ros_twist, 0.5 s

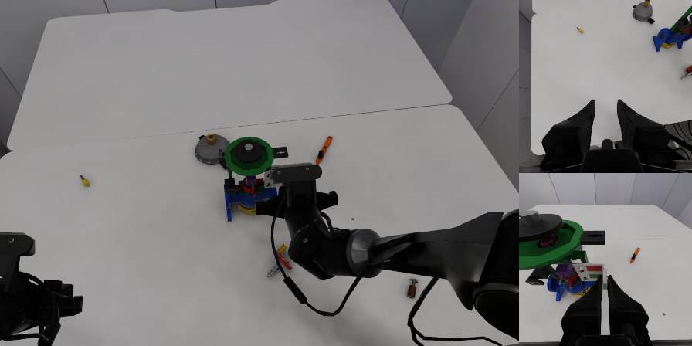R 412 -55 112, 88 2 -48, 2 -100 0, 5. L 219 318 174, 49 -5 -87, -11 -99 0, 33. Camera 14 44 688, 60 -6 -80, -10 -99 0

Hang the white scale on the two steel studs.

right_twist: {linear: {x: -0.001, y: -0.001, z: 0.000}, angular: {x: 0.00, y: 0.00, z: 0.00}}
right_gripper: {position: 0.000}
left_twist: {linear: {x: 0.000, y: 0.000, z: 0.000}, angular: {x: 0.00, y: 0.00, z: 0.00}}
left_gripper: {position: 0.034}
